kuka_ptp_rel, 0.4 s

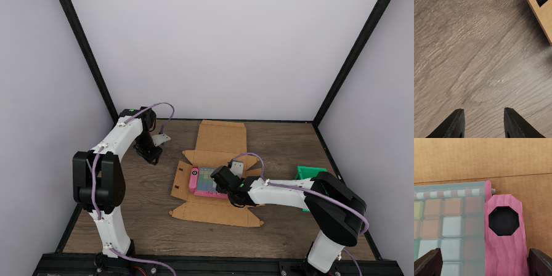R joints 52 101 55 -12 33 50, 318 -50 56, 69 1 -72, -10 -99 -11, 61. L joints -5 108 95 -74 3 35, 364 269 128, 5 -5 -100, -64 -77 1, 28. Camera -130 48 804, 68 0 -73, 2 -100 1

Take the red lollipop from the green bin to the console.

R: PTP_REL {A1 -2.71, A2 -6.02, A3 7.13, A4 -17.19, A5 0.58, A6 8.54}
R: GRIP(62.3)
L: GRIP(28.3)
